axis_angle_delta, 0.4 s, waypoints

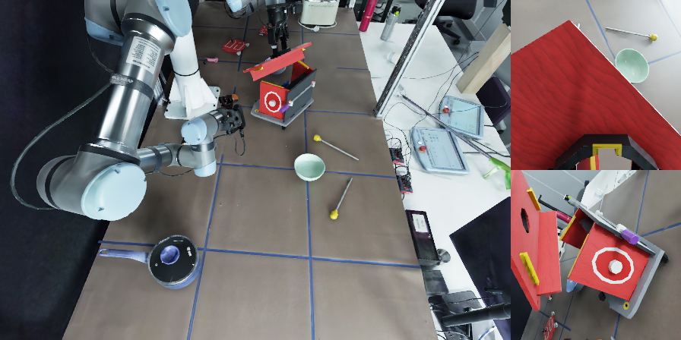R 281 -313 262, 33 83 -45, 24 -53 -81, 72. L 439 -82 375, 19 -40 -90, -42 -86 30, 83. Camera 404 -1125 1024, -3 57 -82, 100 7 1

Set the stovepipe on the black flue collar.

right position: -1.7 0.5 -0.8; rotation: -0.21 0.87 -0.45 7.0
left position: 1.0 1.3 -0.6; rotation: 0.46 0.66 0.59 12.0; gripper: 4.2
